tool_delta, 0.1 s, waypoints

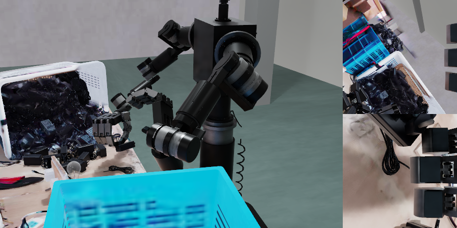R -257 762 1662, 18 96 -21, 79 -2 61, 6, tips -113 -71 126, -95 -94 120, -62 -98 114, -40 -117 107. L -113 527 1378, -84 39 37, -38 -92 11, 73, tips -110 56 137, -129 139 139, -104 158 137, -79 176 130. Base. Camera 887, 0 34 94, 100 0 0

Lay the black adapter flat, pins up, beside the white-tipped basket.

R513503508500510498499t500500500i500500500m500500500r500500500 L500500500501500500499t500500500i500501500m500500500r500500500 B500500501
